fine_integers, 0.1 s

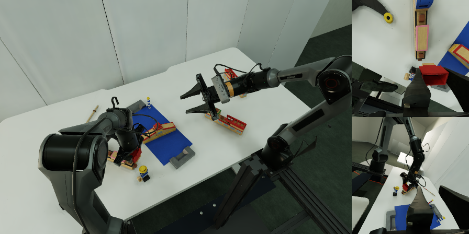R 216 -49 296, 19 97 -15, 91 -11 41, 45. L 243 158 101, 2 -4 -100, 59 -80 4, 51. Camera -179 207 804, 55 -30 -78, -48 -88 0
21587,-4916,29585,-12467,-15781,-15394,4514,24274,15839,10149,29447,9718,86,5142

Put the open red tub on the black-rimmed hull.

21491,-4932,28800,-12605,-16050,-15244,4586,24773,16986,9329,29631,10453,24,1037
